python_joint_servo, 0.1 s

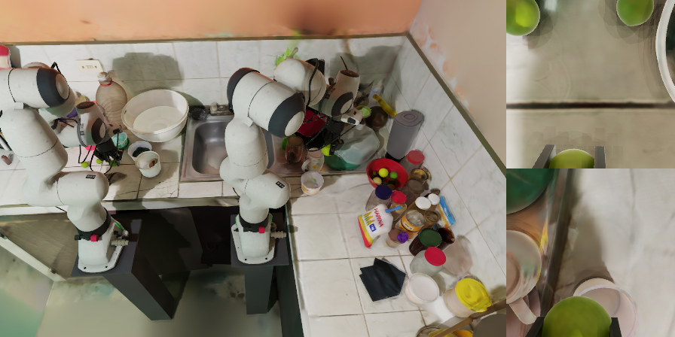R joints -37 -11 -13 -143 -8 125 32, 262 -640 215, -12 3 -99, -97 -23 11, 44. L joints 3 5 3 -159 1 162 6, 375 348 46, -3 0 -100, -2 -100 0, 30. Camera -599 -267 1189, 62 -3 -78, -5 -100 0
right.servo_j([-0.654, -0.198, -0.223, -2.488, -0.133, 2.182, 0.550])
right.gripper.move(0.044)
left.servo_j([0.051, 0.096, 0.051, -2.767, 0.016, 2.821, 0.104])
left.gripper.move(0.030)

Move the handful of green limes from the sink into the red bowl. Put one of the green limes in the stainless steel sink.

right.servo_j([-0.683, -0.184, -0.228, -2.498, -0.192, 2.260, 0.622])
right.gripper.move(0.004)
left.servo_j([0.009, -0.088, 0.020, -2.826, 0.015, 2.715, 0.016])
left.gripper.move(0.000)
